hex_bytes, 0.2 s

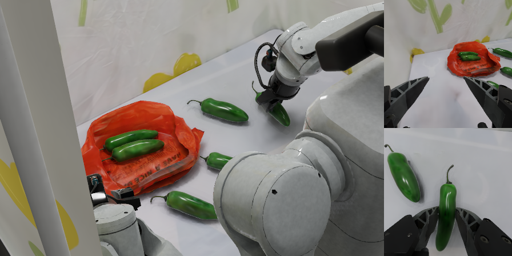R 208 995 1050, -13 94 31, 82 -8 57, 33. L -193 894 677, -30 58 76, 93 2 36, 79. Camera 1035, 0 71 70, 100 0 0

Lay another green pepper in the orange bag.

8C772F65486D8436D3BE1800800800800800800000
